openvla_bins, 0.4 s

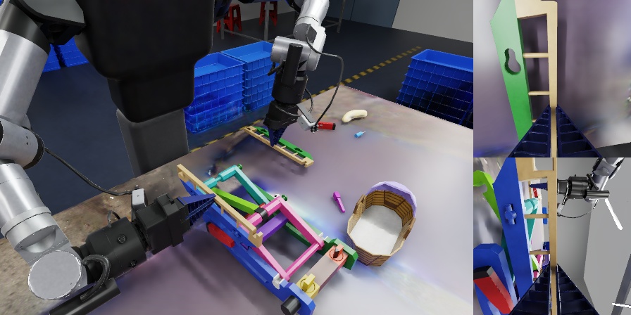R -53 85 591, 74 -40 54, 2 -79 -61, 9. L 119 -43 901, -11 84 53, -74 29 -61, 9. Camera 550, 0 -80 -60

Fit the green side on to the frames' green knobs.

128 128 128 128 128 128 0 123 140 84 80 96 171 0
